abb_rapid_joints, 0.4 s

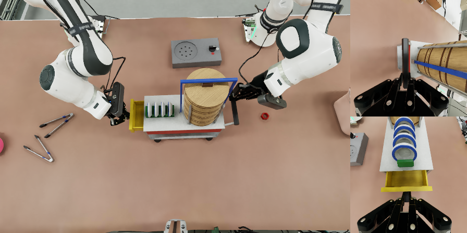R joints 35 18 -10 -118 41 139 -95, 535 -195 159, -1 41 -91, 100 3 0, 15. L joints -65 2 45 -133 -51 136 16, 482 252 217, 1 -57 -82, 3 -82 57, 20. Camera 829 27 933, -35 -2 -94, 0 100 -2
T_ROB_R: MoveAbsJ [34.8,17.5,-9.6,-118.0,40.7,139.3,-95.4], vmax, fine, tool0;
T_ROB_R: g_MoveTo 15.5;
T_ROB_L: MoveAbsJ [-65.2,2.3,45.1,-133.4,-51.2,135.9,16.3], vmax, fine, tool0;
T_ROB_L: g_MoveTo 20.5;

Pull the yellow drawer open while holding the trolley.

T_ROB_R: MoveAbsJ [29.7,14.2,-12.0,-122.5,41.6,136.6,-103.4], vmax, fine, tool0;
T_ROB_R: g_MoveTo 0.0;
T_ROB_L: MoveAbsJ [-65.0,2.0,45.3,-133.4,-50.8,135.6,16.5], vmax, fine, tool0;
T_ROB_L: g_MoveTo 0.4;
